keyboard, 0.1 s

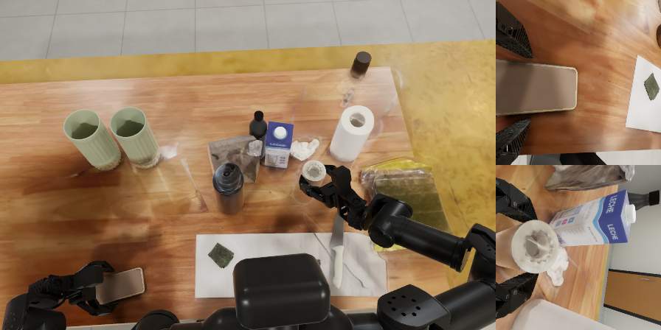R 211 1158 527, -40 50 77, 89 0 46, 74. L -399 1239 163, 48 86 14, 27 0 -96, 94. Camera 1235, 0 90 43, 100 0 0

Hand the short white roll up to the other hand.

R> r6 s1 x14 L> r7
